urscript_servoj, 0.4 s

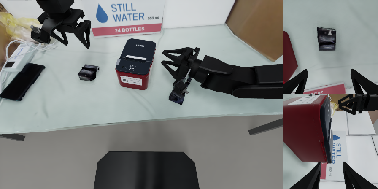R joints -71 47 113 -108 23 -25 12, 530 -53 105, 54 84 -8, 8 5 100, 39. L joints 103 -45 -113 101 -70 -40 70, 567 241 135, 1 -1 -100, 20 98 -1, 75. Torso joints 140. Base. Camera 216 24 408, 50 1 -87, 0 -100 0
servoj([-1.2305, 0.8184, 1.9653, -1.8882, 0.4097, -0.4384, 0.2126]) # right
rq_move(157) # right
servoj([1.8061, -0.7792, -1.9742, 1.7578, -1.2135, -0.6939, 1.2142]) # left
rq_move(63) # left
set_torso([0.140])
set_base([0.000, 0.000, 0.0000])

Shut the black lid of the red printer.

servoj([-1.2305, 0.8422, 1.9653, -1.8889, 0.4337, -0.4512, 0.2086]) # right
rq_move(139) # right
rq_move(62) # left
set_base([0.000, 0.000, -0.0004])
